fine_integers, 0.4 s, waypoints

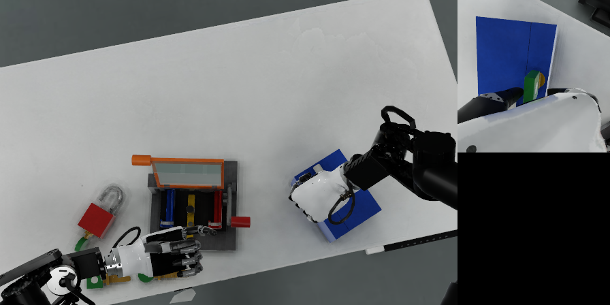R 321 -218 114, 6 -21 -98, -42 88 -21, 29, tips -19 116 201, -19 170 220, -32 110 174, -53 115 167, -72 125 156. L 286 38 276, 2 -74 67, 21 -66 -73, 51, tips 29 106 190, 32 190 199, 39 126 148, 60 131 142, 81 134 135. Camera 170 16 1276, 25 -6 -97, -24 -97 0
32119,-21759,11385,-6733,30402,-3372,2936,-1885,11599,20084,-1928,17038,21993,-3162,10960,17405,-5280,11497,16683,-7197,12491,15636,28615,3820,27581,950,11890,-26882,5076,2923,10616,18969,3151,19043,19911,3864,12589,14819,6032,13074,14192,8147,13439,13518

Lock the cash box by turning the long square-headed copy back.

33040,-19784,14310,-5075,30822,-3139,3576,-1890,11633,20069,-1928,17038,21993,-3159,10958,17396,-5280,11497,16682,-7196,12491,15636,28649,3730,27600,949,11889,-26876,5583,2934,10716,18971,3160,18983,19923,3864,12588,14819,6032,13074,14191,8147,13439,13517
